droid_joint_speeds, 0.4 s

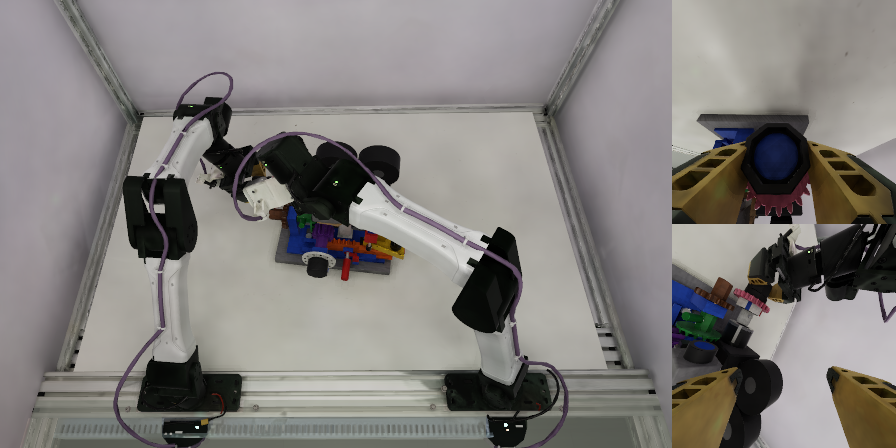R joints 56 113 113 -44 28 -77, 360 91 269, 74 27 -62, 50 39 77, 81. L joints -5 133 118 -75 28 -87, 445 193 84, -4 -46 -89, 99 -12 1, 50. Camera -159 -4 966, 49 2 -87, 0 -100 -2

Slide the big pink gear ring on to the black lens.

[0.00, 0.00, 0.00, 0.00, 0.00, 0.00, 0.12, -0.03, -0.01, -0.01, 0.01, 0.00, -0.03, 0.90]
